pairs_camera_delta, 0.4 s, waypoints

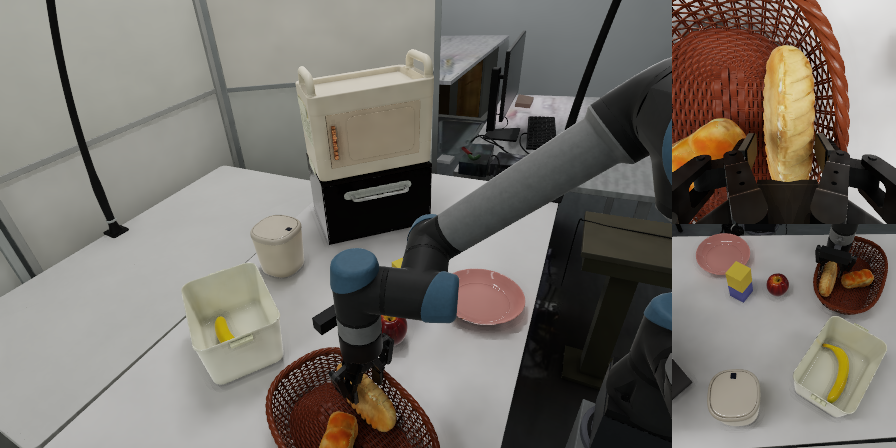R 56 308 790, 10 84 53, 78 -40 48, 52. Camera 758, -10 -84 -53

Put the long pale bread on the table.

position x=+3 y=+6 z=+3 rotation rx=-0.1 ry=+0.1 rz=-0.1 grip=+1
